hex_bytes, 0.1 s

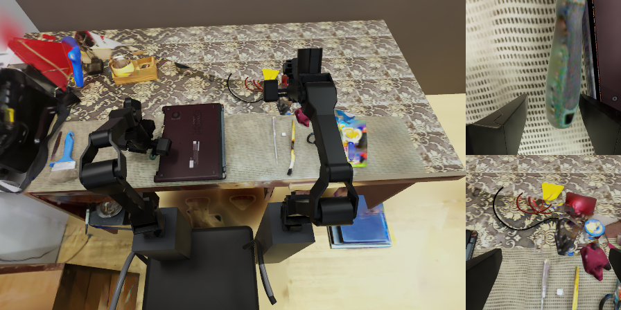R 172 584 555, -5 67 74, 100 1 6, 86. L -320 819 455, 1 100 8, 99 0 -14, 43. Camera 845, -1 88 48, 100 1 0

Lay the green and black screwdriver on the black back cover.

8008008008008008000007FD80480C7FC8077F8A83
